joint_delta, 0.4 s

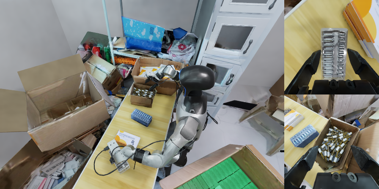R joints -15 -49 -18 -24 10 73 60, 291 -241 163, 58 37 -72, 52 -85 -1, 82. L joints -37 48 -17 26 3 45 -60, 330 251 29, 32 -27 -91, -62 -78 1, 65. Camera 92 515 920, 21 -65 -74, -95 -31 0

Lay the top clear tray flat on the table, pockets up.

L499605505345487576385493
